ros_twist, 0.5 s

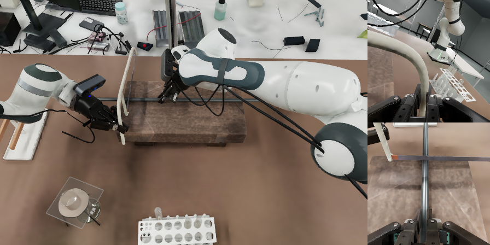R 617 39 149, -1 57 -82, 100 2 0, 14. L 452 153 197, -49 -85 -20, -82 36 45, 12. Camera -11 -29 932, 55 -2 -83, 1 -100 2

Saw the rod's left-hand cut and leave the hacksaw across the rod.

right_twist: {linear: {x: -0.002, y: 0.000, z: 0.000}, angular: {x: 0.00, y: 0.00, z: 0.00}}
right_gripper: {position: 0.000}
left_twist: {linear: {x: -0.228, y: -0.004, z: 0.012}, angular: {x: 0.00, y: 0.00, z: 0.00}}
left_gripper: {position: 0.000}
